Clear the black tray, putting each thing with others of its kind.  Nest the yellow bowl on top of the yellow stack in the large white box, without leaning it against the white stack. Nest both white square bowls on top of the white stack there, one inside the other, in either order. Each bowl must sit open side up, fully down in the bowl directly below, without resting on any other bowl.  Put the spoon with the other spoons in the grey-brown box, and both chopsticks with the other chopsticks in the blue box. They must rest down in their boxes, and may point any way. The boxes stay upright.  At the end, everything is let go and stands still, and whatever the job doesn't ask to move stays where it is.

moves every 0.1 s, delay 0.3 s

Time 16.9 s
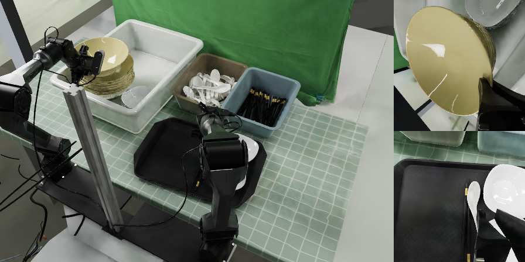C546 R517732454511591541596501472026 L405706518512583554481556419003

L502493503
L500497501
L500498500
hold
hold
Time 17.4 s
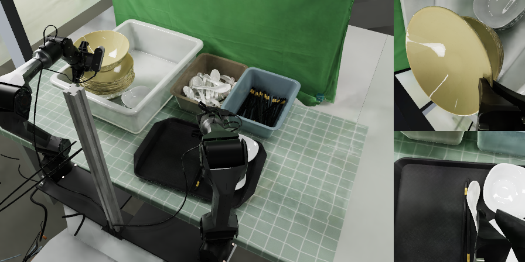C546 R518733454511591540596500472026 L406703521514580559481560422003

R491503504503499499500
R481506508507498498500
R481518516508498499500
R485529521507499500500
R493531519504499501500 L500507498500499503497
R498528516503500501500 L502514497500499506497
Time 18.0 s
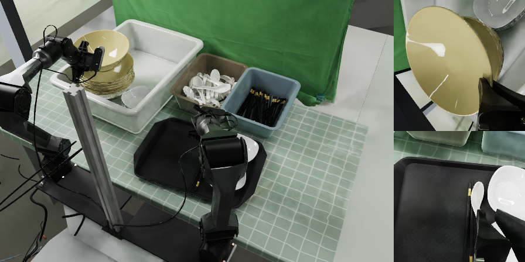C546 R513734456513589544597498475026 L406702521514580559481561423003

R500523512 L502523496499499508497
R500521510 L501529495499499510497
R501514506501501502494 L499528497499500508497
R501508503500501502494 L498525499498500505497
R500503501500501502488 L497522500498500503497
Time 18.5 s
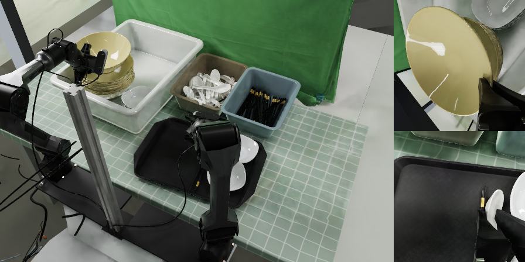C546 R512746463514587548597498476026 L407706520509579560479560423003

R500501500501500502490 L498520500498500503497
R500500501501501502489 L498516500498500503514
R500500500501501502493 L498512500498500503500
R500500500500500501493 L498510500497500503508
R499500499500500501495 L497512498495500503500
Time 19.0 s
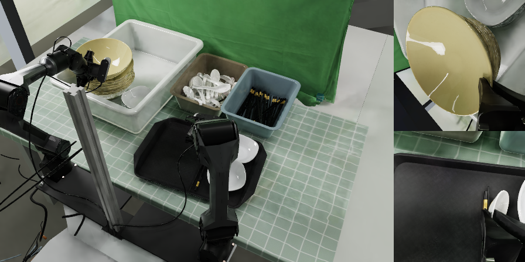C546 R513748464513587547597498476007 L407711520507579561477561424006

L497512497495500503500
L497514496495500503500
R494494502500504501496 L496515495494500504500
R488487505500506501496 L496514495494500504500
R488474508500505500496 L496514495494500503500
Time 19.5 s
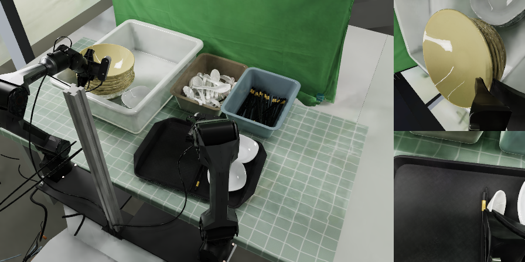C546 R513747464513587548597499476004 L408710522508577563477563426016

R490462509 L497513495495500503500
R494462508 L497510496496500503500
R498460510500494499496 L497503492497499502500
R501459512500489498496 L497496489
R502455515501485499496 L497491487
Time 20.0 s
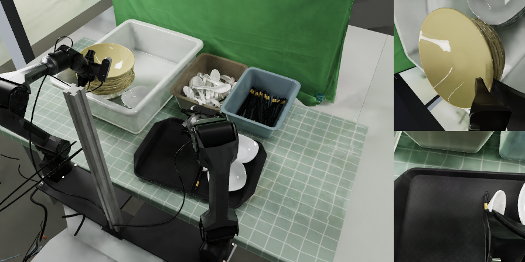C546 R509739467514587547595501470004 L408712521507579561476561424016

R503451522502482499496 L496480481
R503448529502478499496 L496471475
R499458535503478499496 L505470476499504499500
R496471538503480499496 L514475479497508499500
R494485537502482499496 L520480481496510499500
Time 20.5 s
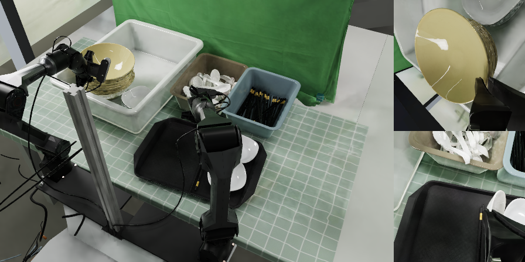C546 R509722476504586551599502490004 L407707516505580559475559423015

R493492538502484500496 L525488485495513499507
R492495540503484500496 L527493489495514498507
R491497541504485501496 L529498492494515498500
R493498528502489501496 L522501495495511499500
R493498529502489501496 L522502495495511499500
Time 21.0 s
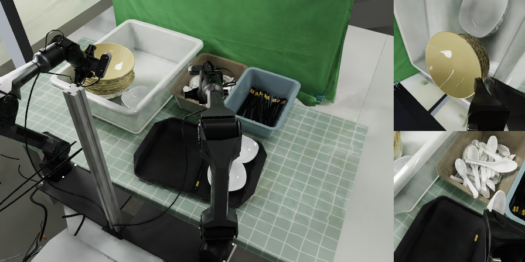C546 R508714493491583555599502514004 L414699511514582555466556425021

R492497533503488500496 L525501495495512499500
R492497538504487500496 L528501495494514499500
R493498528503490500496 L522501495495511499500
R494498523502491501496 L519501495496510500506
R494497521502492501496 L518501494496509499506
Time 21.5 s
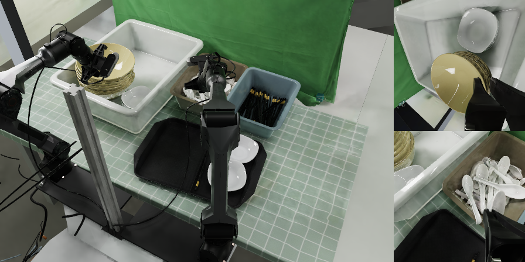C546 R505714509481580557595502530004 L424699510523585547454553428022

R495497520502492501496 L517501495496508499500
R495497516502493500496 L514501495496507499500
R495498513501494500496 L512501495497506500500
R496497510501495500496 L510501495497505500500
R497497508501496500496 L509501495497504500500
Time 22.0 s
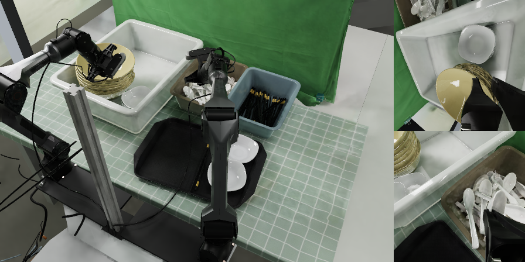C546 R503715518474578557592502539004 L430700510529586541446550432027

R497497507501496500496 L508501495497504499500
R497497507501496500496 L508501496498504499500
R497497507501496500496 L508500496498504499500
R498497505500496500496 L507500496498503500500
R498496502 L505500496498502500500
